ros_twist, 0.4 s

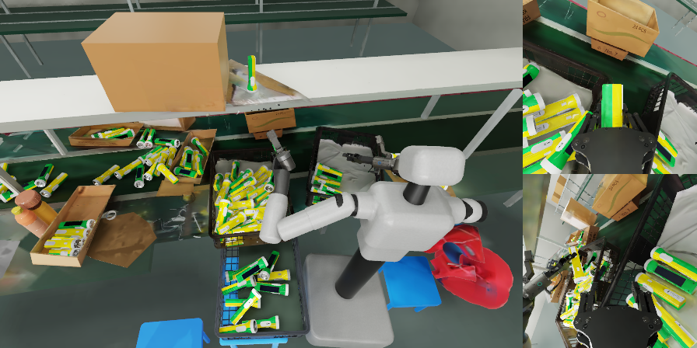R 407 109 269, 52 78 -36, 34 -57 -75, 58. L 452 470 254, 84 11 -53, 34 -87 35, 32. Camera -573 515 1195, 67 3 -74, 5 -100 1

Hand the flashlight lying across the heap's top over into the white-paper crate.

right_twist: {linear: {x: 0.000, y: 0.000, z: 0.000}, angular: {x: 0.00, y: 0.00, z: 0.00}}
right_gripper: {position: 0.058}
left_twist: {linear: {x: 0.089, y: -0.224, z: 0.013}, angular: {x: -0.24, y: -0.15, z: -0.34}}
left_gripper: {position: 0.000}
